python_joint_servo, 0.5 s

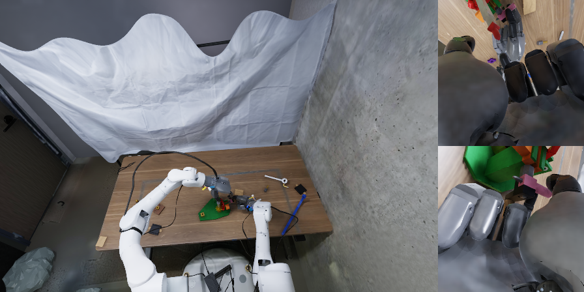R joints -52 1 7 -113 -24 -72 48, 532 -111 98, 9 98 -17, -32 19 93, 18, tips -67 -151 218, -66 -177 218, -31 -144 124, -10 -148 121, 4 -150 111. L joints -11 33 62 -91 25 -45 -41, 466 -65 241, 7 1 -100, 36 -93 2, 44, tips -55 135 228, -53 189 229, -23 143 133, -4 147 129, 11 154 118. Camera -90 -40 1311, 67 -1 -75, -6 -100 -3
right.servo_j([-0.914, 0.026, 0.122, -1.976, -0.424, -1.252, 0.837])
right.gripper.move(0.018)
right.move_thumb(-0.067, -0.151, 0.218)
right.move_index(-0.066, -0.177, 0.218)
right.move_middle(-0.031, -0.144, 0.124)
right.move_ring(-0.010, -0.148, 0.121)
right.move_little(0.004, -0.150, 0.111)
left.servo_j([-0.187, 0.567, 1.088, -1.593, 0.430, -0.791, -0.711])
left.gripper.move(0.044)
left.move_thumb(-0.055, 0.135, 0.228)
left.move_index(-0.053, 0.189, 0.229)
left.move_middle(-0.023, 0.143, 0.133)
left.move_ring(-0.004, 0.147, 0.129)
left.move_little(0.011, 0.154, 0.118)

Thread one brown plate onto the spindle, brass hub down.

right.servo_j([-0.914, -0.009, 0.144, -1.982, -0.414, -1.254, 0.869])
right.gripper.move(0.021)
right.move_thumb(-0.066, -0.152, 0.218)
right.move_index(-0.065, -0.176, 0.218)
right.move_ring(-0.010, -0.148, 0.122)
left.servo_j([-0.195, 0.631, 1.057, -1.685, 0.350, -0.715, -0.784])
left.gripper.move(0.080)
left.move_thumb(-0.063, 0.119, 0.229)
left.move_index(-0.063, 0.210, 0.229)
left.move_little(0.011, 0.155, 0.117)
